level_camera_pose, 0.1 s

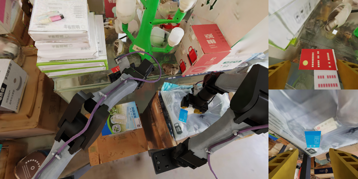R 385 662 195, -6 98 -19, 95 -1 -32, 60. L -10 599 372, -46 60 66, 82 1 57, 92. Camera 615, 11 91 41, 99 -12 0
R596666299494598481595499468060 L497650343454560566582501557092

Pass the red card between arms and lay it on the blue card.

L499653342456561566584502554093
